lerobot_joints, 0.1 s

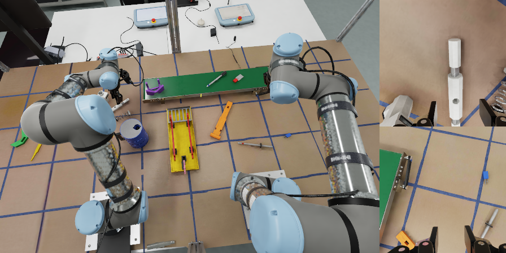R joints 73 -109 113 -105 -101 59, 406 -413 304, 7 -24 -97, -97 -26 -1, 35. L joints -85 -122 -90 -65 105 61, 628 372 69, -14 21 -97, -83 -55 0, 53. Camera -36 -11 1019, 42 -3 -91, -11 -99 -2
{"right_j1.pos": 73.3, "right_j2.pos": -108.6, "right_j3.pos": 113.4, "right_j4.pos": -104.9, "right_j5.pos": -101.3, "right_j6.pos": 58.7, "right_grip.pos": 39, "left_j1.pos": -85.1, "left_j2.pos": -122.1, "left_j3.pos": -89.7, "left_j4.pos": -65.0, "left_j5.pos": 105.2, "left_j6.pos": 61.2, "left_grip.pos": 61}

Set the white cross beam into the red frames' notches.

{"right_j1.pos": 73.3, "right_j2.pos": -108.6, "right_j3.pos": 113.4, "right_j4.pos": -104.9, "right_j5.pos": -101.3, "right_j6.pos": 58.7, "right_grip.pos": 39, "left_j1.pos": -85.1, "left_j2.pos": -123.3, "left_j3.pos": -90.7, "left_j4.pos": -62.7, "left_j5.pos": 105.2, "left_j6.pos": 61.3, "left_grip.pos": 62}
